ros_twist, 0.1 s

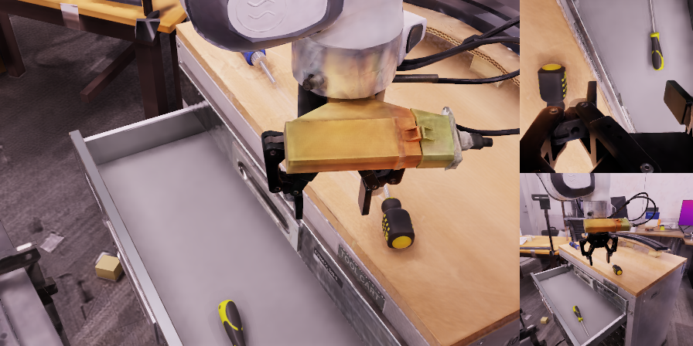R 489 -140 76, 2 -1 -100, -89 46 -2, 65. Camera 189 -477 539, 39 62 -68, 85 -53 0

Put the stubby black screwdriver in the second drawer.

twist: {linear: {x: 0.097, y: -0.025, z: -0.010}, angular: {x: -0.01, y: 0.00, z: -0.08}}
gripper: {position: 0.065}
